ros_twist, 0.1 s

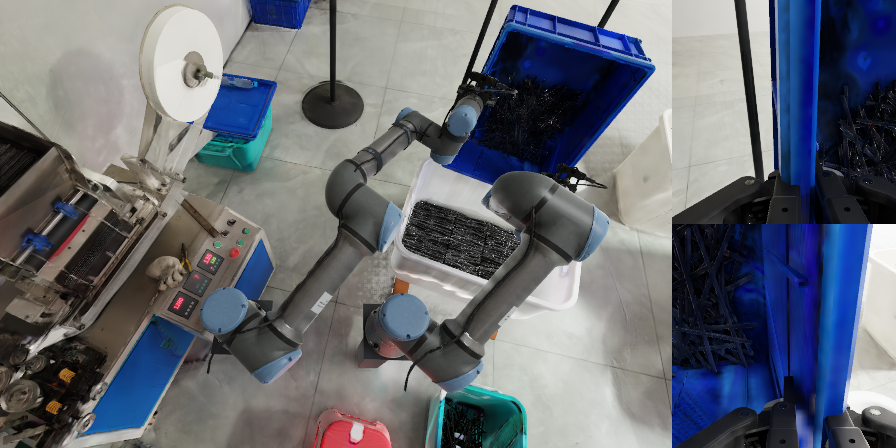R 573 -857 728, 75 -47 -47, -53 -85 3, 13. L 773 -525 943, 84 -44 -32, -46 -89 1, 7. Camera -197 -46 1778, 46 0 -89, 3 -100 2

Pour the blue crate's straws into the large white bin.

right_twist: {linear: {x: 0.006, y: -0.054, z: -0.020}, angular: {x: -0.08, y: -0.22, z: 0.00}}
right_gripper: {position: 0.000}
left_twist: {linear: {x: -0.036, y: -0.034, z: -0.015}, angular: {x: -0.11, y: -0.22, z: 0.00}}
left_gripper: {position: 0.000}
